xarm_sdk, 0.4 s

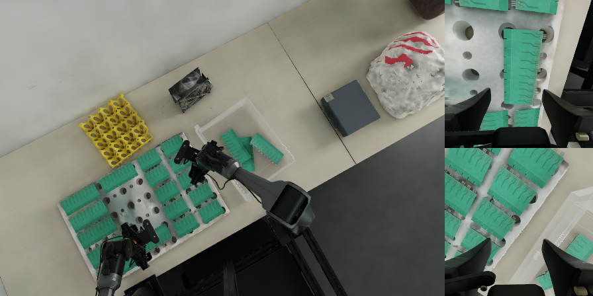R 311 -105 108, 5 15 -99, 58 -81 -10, 76. L 170 210 83, -9 1 -100, -100 -5 9, 78. Camera 194 -121 1111, 13 -8 -99, -48 -88 0
right.set_servo_cartesian([311.0, -104.7, 108.0, -174.4, -7.6, 34.5])
right.set_gripper_position(658)
left.set_servo_cartesian([170.2, 210.3, 82.6, 175.1, 1.1, -87.4])
left.set_gripper_position(668)

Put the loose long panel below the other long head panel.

right.set_servo_cartesian([313.5, -217.3, 97.2, -174.4, -8.7, 10.0])
right.set_gripper_position(663)
left.set_servo_cartesian([164.2, 200.1, 81.4, 175.7, 0.0, -87.4])
left.set_gripper_position(659)
